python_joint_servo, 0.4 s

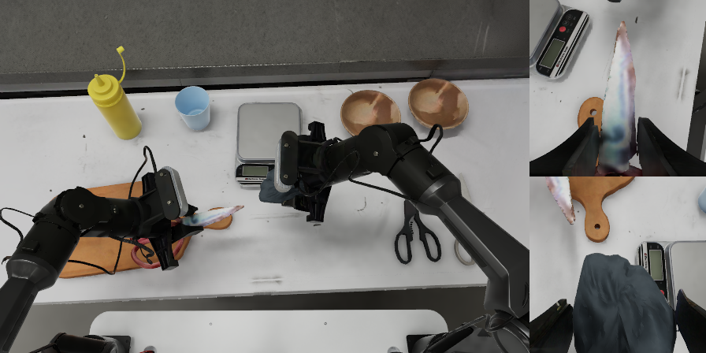R joints 29 87 -70 29 55 -72, 277 -39 187, 14 52 -85, 99 -4 14, 74. L joints -9 69 -40 -46 55 88, 215 129 156, 20 -60 -77, -96 -29 -3, 27. Camera -3 -4 863, 39 1 -92, -1 -100 -1
right.servo_j([0.503, 1.522, -1.217, 0.499, 0.953, -1.253])
right.gripper.move(0.074)
left.servo_j([-0.150, 1.197, -0.702, -0.800, 0.957, 1.530])
left.gripper.move(0.027)

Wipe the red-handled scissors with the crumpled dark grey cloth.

right.servo_j([0.495, 1.507, -1.198, 0.546, 1.013, -1.271])
right.gripper.move(0.033)
left.servo_j([-0.150, 1.197, -0.702, -0.800, 0.957, 1.529])
left.gripper.move(0.000)
